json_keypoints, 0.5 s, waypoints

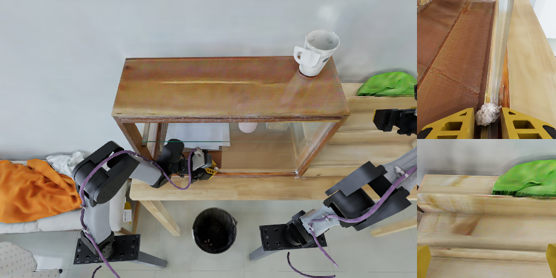R 271 -585 309, 84 0 -54, 0 -100 1, 93. L 248 -63 36, 2 -93 -37, -100 -3 2, 18. Camera -107 -43 889, 49 -1 -87, -6 -100 -3
{"right": {"points": [170.5, -584.7, 374.3, 271.1, -528.5, 308.5, 271.3, -641.5, 309.3]}, "left": {"points": [245.8, 48.4, 80.9, 229.1, -63.5, 36.8, 266.9, -62.5, 36.2]}}

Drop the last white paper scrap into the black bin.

{"right": {"points": [170.5, -584.6, 374.5, 271.1, -528.3, 308.8, 271.4, -641.3, 309.6]}, "left": {"points": [242.3, 56.7, 86.7, 226.3, -55.8, 44.0, 262.3, -55.0, 43.7]}}
